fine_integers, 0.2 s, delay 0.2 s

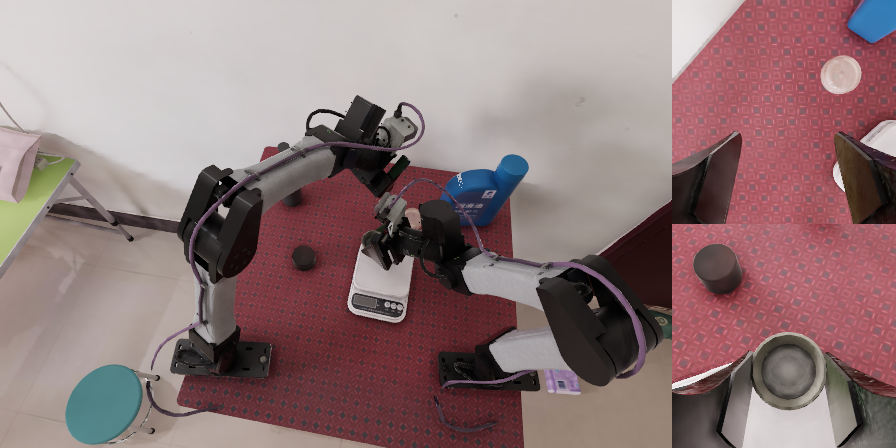R 259 -33 90, 44 79 -42, 87 -49 -1, 55. L 395 -43 155, 42 -55 -72, -80 -59 -1, 76. Camera -141 32 864, 49 2 -87, 5 -100 0
25920,-3287,9016,-19577,-11456,-12404,5453,39477,-4251,15476,23563,-11957,9617,7627

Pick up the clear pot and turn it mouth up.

25936,-3427,5175,-19673,-11470,-12237,4040,39441,-4291,15483,23533,-11960,9600,7588
